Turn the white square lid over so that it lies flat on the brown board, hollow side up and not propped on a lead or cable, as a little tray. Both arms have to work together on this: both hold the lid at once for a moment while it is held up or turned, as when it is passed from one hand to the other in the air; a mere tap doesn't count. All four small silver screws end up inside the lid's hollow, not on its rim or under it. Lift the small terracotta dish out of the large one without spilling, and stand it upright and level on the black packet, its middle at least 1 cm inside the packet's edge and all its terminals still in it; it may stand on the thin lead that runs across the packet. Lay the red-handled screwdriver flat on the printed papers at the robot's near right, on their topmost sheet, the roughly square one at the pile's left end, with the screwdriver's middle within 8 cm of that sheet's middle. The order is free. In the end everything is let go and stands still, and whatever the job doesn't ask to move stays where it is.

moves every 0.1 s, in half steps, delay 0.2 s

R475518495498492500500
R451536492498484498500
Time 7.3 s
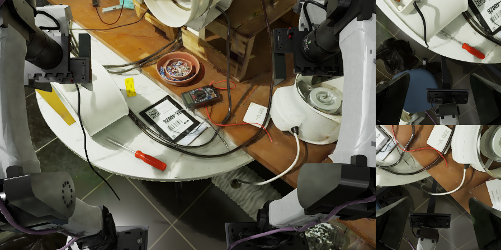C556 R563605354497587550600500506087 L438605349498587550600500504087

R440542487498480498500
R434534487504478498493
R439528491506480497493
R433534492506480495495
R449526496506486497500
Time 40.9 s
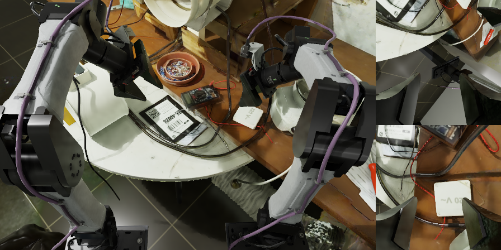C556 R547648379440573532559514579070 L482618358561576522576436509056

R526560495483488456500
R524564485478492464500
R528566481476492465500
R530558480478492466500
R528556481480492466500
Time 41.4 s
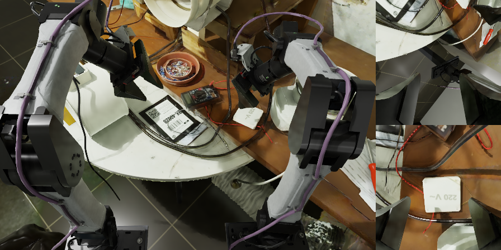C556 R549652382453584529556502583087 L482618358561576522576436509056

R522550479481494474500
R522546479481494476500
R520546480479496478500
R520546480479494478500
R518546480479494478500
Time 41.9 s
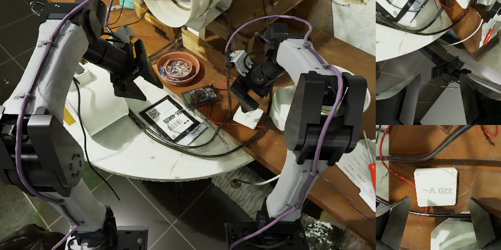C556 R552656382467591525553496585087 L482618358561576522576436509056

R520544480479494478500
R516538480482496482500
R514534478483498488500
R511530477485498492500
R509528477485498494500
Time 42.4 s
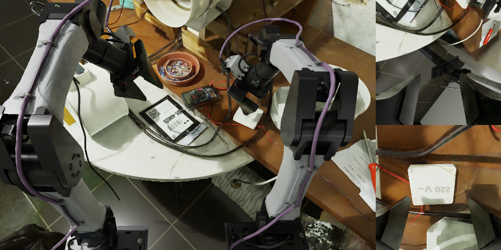C556 R553660382476595521551493586087 L482618358561576522576436509056

R507528477485498496500
R507528477483498496500
R505526477486498498500
R504520481488500499500
R503510488494500499500
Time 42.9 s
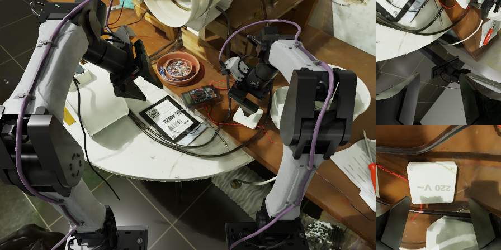C556 R554661381478596519550495586087 L482618358561576522576436509056

R501506492
R501504494
R500504496
R500504496
R500504496
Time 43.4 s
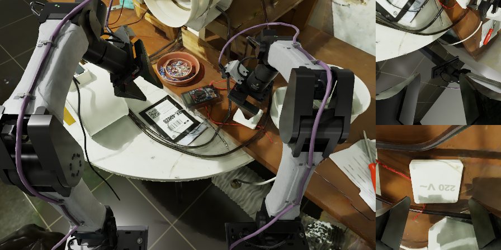C556 R555663380479597515550497587087 L482618358561576522576436509056

R500504498
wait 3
R500516498496502502500
R501528494494502505500
R502528496494502505500
R500526500
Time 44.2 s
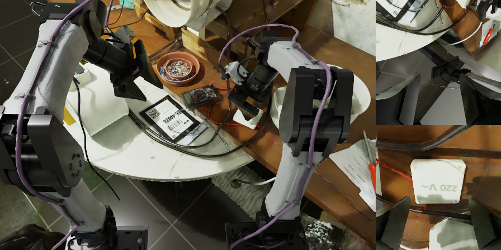C556 R555664379479597513550499587087 L482618358561576522576436509056

R497518510
R497518512506502503500
R498512516508502503500
R498512518508502503500
R498518516506502503500
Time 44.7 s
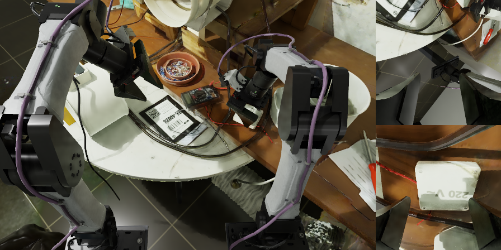C556 R555669376479597509550503587087 L482618358561576522576436509056

R498524516506502503500
R498528516506502503500
R498528516506502503500
R498528516506502503500
R498528516506502503500
R498528516504502504500
R498528516504502504500
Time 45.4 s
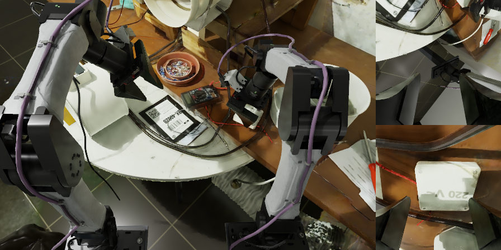C556 R555669376479597509550503587087 L482618358561576522576436509056

R498528516504502504500
R498528516504502504500
R498528516504502504500
R498514514504502504500
R497502510504502504500
R499494510504502504500
R499486510504502504500
R498486514506502503500
R498486518506502503500
R498486518504502504500
R498486518504502504500
R498486516504502504500
R497486512504502504500
R497486512504502504500
R497486510504502504500
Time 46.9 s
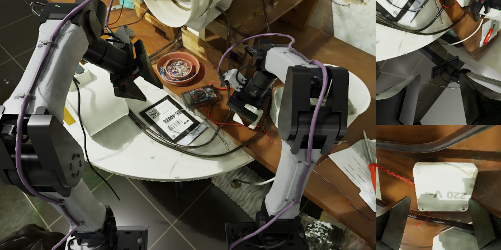C556 R555669377479597510550502587087 L482618358561576522576436509056

R497490508
R498494502
hold
hold
hold
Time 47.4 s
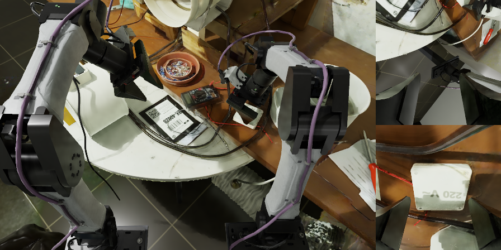C556 R554668378478597512550501587087 L482618358561576522576436509056

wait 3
R502500502
R506502503
R504508504
R502512504
R500516502
R500522502
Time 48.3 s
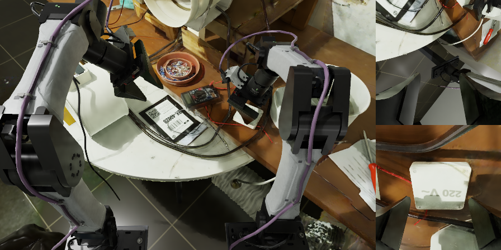C556 R555668378477597512551501586087 L482618358561576522576436509056

R500526502
R500532502
R500536500
R498536502
R498532502
R498528502
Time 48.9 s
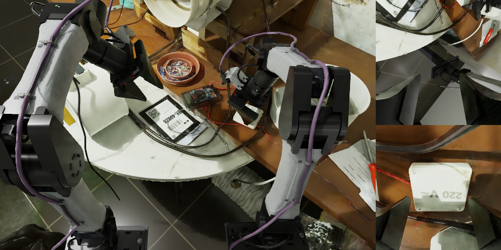C556 R555669378477597512551501586087 L482618358561576522576436509056

R498524502
R498524500
R498522500
R500522500
R500518500
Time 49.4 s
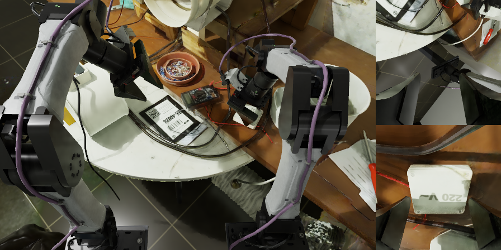C556 R555670378477597512551501586087 L482618358561576522576436509056

R498512502
R498504502
hold
hold
hold
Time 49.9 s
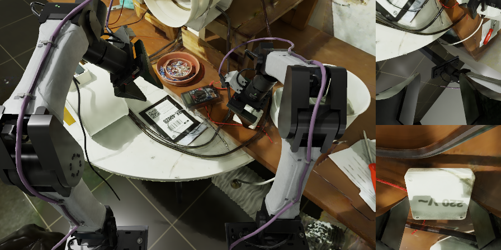C556 R555673378477597512551501586087 L482618358561576522576436509056

hold
R500500498500498500480
R500500498500498500480
R502500500500500500486
R500498500500500500487
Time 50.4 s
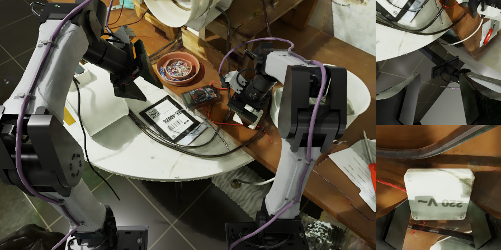C556 R555673378477597512551501586080 L482618358561576522576436509056

R500500500500500500487
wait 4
R494476503 L498500500500500500473
R491452505 L498500500500500500473
R485426510 L500500500500500500483
R481404512
R478402499508502513490
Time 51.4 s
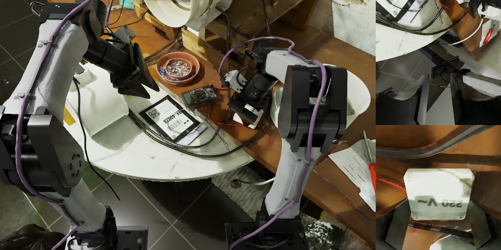C556 R555671379477597512551501586080 L482618358561576522576436509030

R477410476511506525490
R481420460518510538490
R483422458525512543490
R484428464532512549490
R477434478536510550490
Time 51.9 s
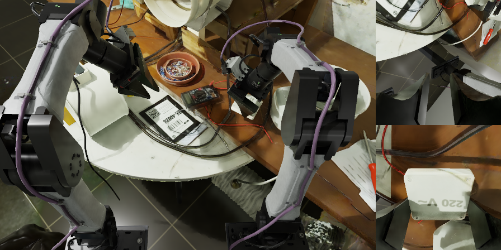C556 R551659377467593518551502586080 L482618358561576522576436509029

R472436485540510550490 L519502504498502486500
R468434488542508552490 L539504508495502474500
R468432486544508551490 L562506511493504459500
R468430484546508551490 L575500520494502450500
R466428484546508551490 L584496527495502442500
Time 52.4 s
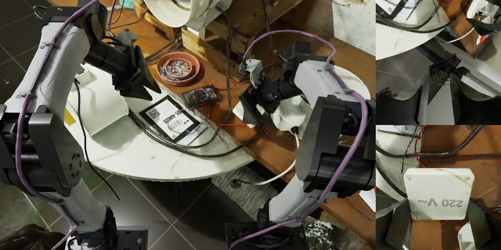C556 R549653368445577534558506581080 L484619357566573519573432511029

R462426486546508551490 L588490530497502440500
R461422494548506551490 L588486532497502438500
R462422498548506551490 L588482532497502438500
R463416508548506551490 L586478532499502436500
R465412514548508549490 L584474533499502436500
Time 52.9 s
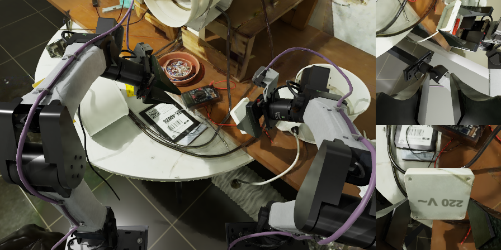C556 R544648360430550552563508577080 L498623359585551514549414516029

R476418521540504536490 L560466529504502451500
R481414524540504530490 L554456530509502455500
R483414524539504526490 L548456531509502457500
R480422516537504526490 L549472523505504459500
R486426516535504520490 L539476520505504469500
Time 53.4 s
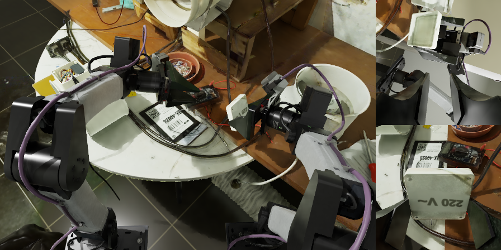C556 R538643360425522562566513574080 L510624362596524514521404521029

R486424516534502516490 L533480522503502473500
R485430514532502512490 L526482519503502475500
R487442510527502511490 L526490515501502478500
R489448509523504511490 L525496511500502480500
R493450511523506511490 L523494509502500482500
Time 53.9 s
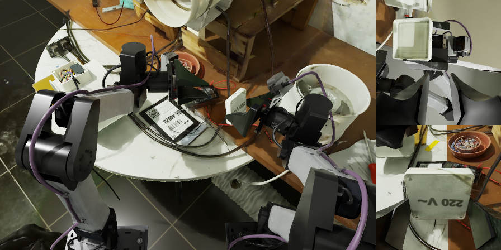C556 R536637361425505566566514574080 L516622364599507512505402521029

R493452511523506509490 L523494509502500482500
R495454513523506509490 L521496512502498484500
R497456512521508506490 L516500512501498488500
R501460512519508504490 L510500513501496492500
R503462510516508500490 L506502513501494494500
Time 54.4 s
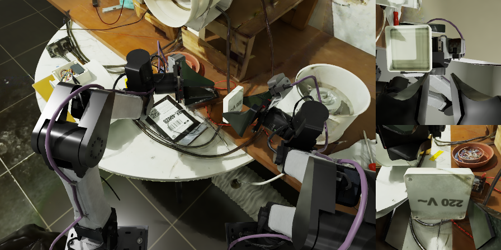C556 R533635361424497565564515575080 L520621364600498509496402521029

R505466509514508500490 L506504513500494496500
R505470509512508501490 L506508513498494496500
R503472508512506501490 L506510513498494498500
R503476506510504499490 L505510511498494498500
R502484504506502499490 L505506509
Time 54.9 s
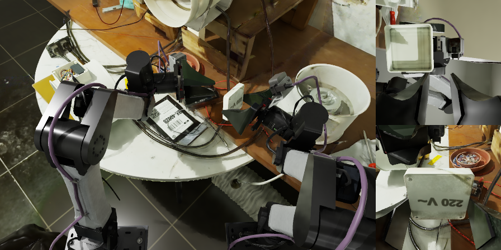C556 R533632362426494567565513574080 L520620364600496509494402520029

R502490502 L503502508
R500496502 L501500506
L500500504
hold
hold
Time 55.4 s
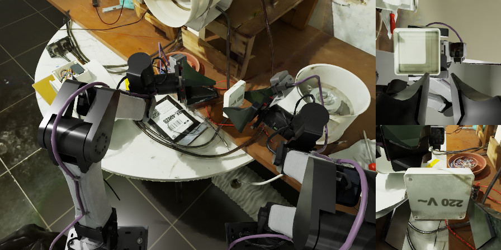C556 R533630362427492567567511574080 L521621365599495511493402521029

hold
hold
hold
hold
hold
hold
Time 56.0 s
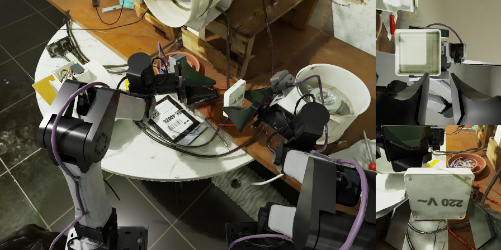C556 R534630363427492567567510574080 L521621366599495511493402521029

hold
L516500500
L530498503
L529498505
L529496511502500500500
L528492517
L530488519506496497500
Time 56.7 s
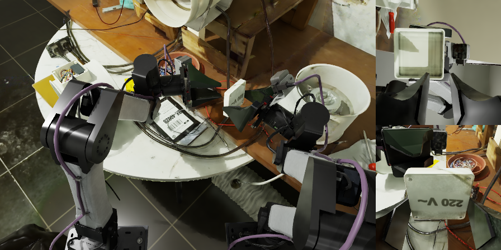C556 R534630363427491567567510574080 L525622364599496510494403522029

L524486515506498497500
L520486516506496497500
L516482518508496497500
L520480518508498497500
L522480516508498497500
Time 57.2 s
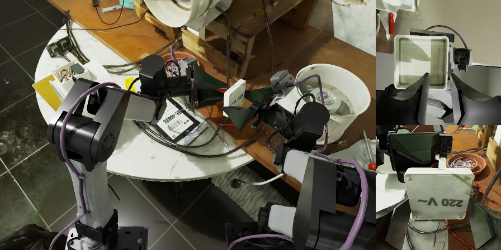C556 R534630363427492567567510574080 L529623364599496510494403524029

L522484516508498499500
L518486514506498499500
L512486515506498499500
L506488515506498499500
L504488514508498499500
